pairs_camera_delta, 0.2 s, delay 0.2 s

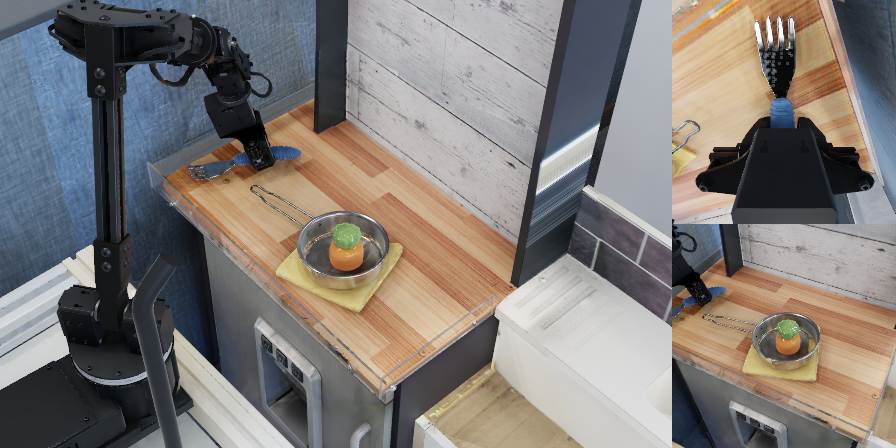R -92 -90 1180, 25 63 73, -22 -70 68, 24. Camera 816, 0 -69 -72

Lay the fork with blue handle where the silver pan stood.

position x=+2 y=+9 z=+9 rotation rx=-0.2 ry=+0.5 rz=-0.5 grip=+19
